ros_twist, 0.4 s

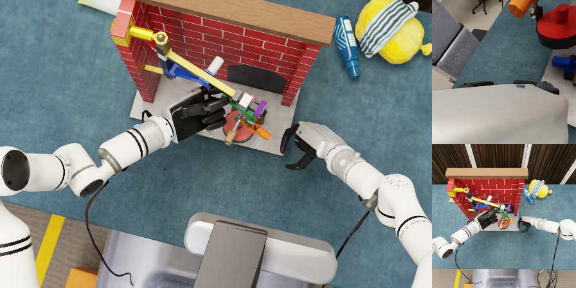R 415 -125 110, -55 58 -60, 84 40 -38, 28, tips -13 75 129, -11 126 134, -17 90 80, -35 89 75, -54 94 72. L 470 14 313, 39 -70 60, 68 -23 -70, 16, tips 20 75 128, 23 116 133, 24 86 78, 40 87 71, 58 93 65. Camera 195 -17 1360, 17 4 -98, 21 -98 0

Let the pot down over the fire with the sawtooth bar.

right_twist: {linear: {x: 0.000, y: 0.000, z: 0.000}, angular: {x: 0.00, y: 0.00, z: 0.00}}
right_gripper: {position: 0.035}
right_thumb: {thumb_x: 0.000, thumb_y: 0.000, thumb_z: 0.000}
right_index: {index_x: 0.000, index_y: 0.000, index_z: 0.000}
right_middle: {middle_x: 0.000, middle_y: 0.000, middle_z: 0.000}
right_ring: {ring_x: 0.000, ring_y: 0.000, ring_z: 0.000}
right_little: {little_x: 0.000, little_y: 0.000, little_z: 0.000}
left_twist: {linear: {x: 0.055, y: -0.013, z: 0.001}, angular: {x: -0.01, y: -0.01, z: 0.40}}
left_gripper: {position: 0.000}
left_thumb: {thumb_x: 0.000, thumb_y: 0.000, thumb_z: 0.000}
left_index: {index_x: 0.000, index_y: 0.000, index_z: 0.000}
left_middle: {middle_x: 0.000, middle_y: 0.000, middle_z: 0.000}
left_ring: {ring_x: 0.000, ring_y: 0.000, ring_z: 0.000}
left_little: {little_x: 0.000, little_y: 0.000, little_z: 0.000}
